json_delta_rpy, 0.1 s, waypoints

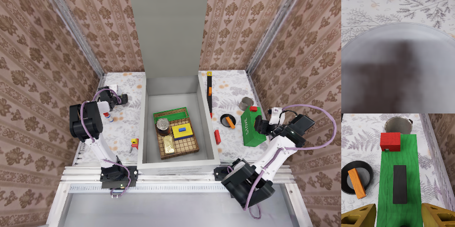R 214 -441 176, 70 -8 -71, -12 -99 -1, 44. L 490 393 40, 75 3 -66, 4 -100 1, 92. Camera -108 3 845, 50 3 -87, 0 -100 -3

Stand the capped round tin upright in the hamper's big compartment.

{"right": {"position": {"x": 0.6, "y": -0.9, "z": 0.6}, "rotation": {"roll": 0.1, "pitch": 0.0, "yaw": 0.1}}, "left": {"position": {"x": 5.9, "y": -2.0, "z": 3.3}, "rotation": {"roll": 0.3, "pitch": -1.2, "yaw": -0.3}, "grip": 1.00}}
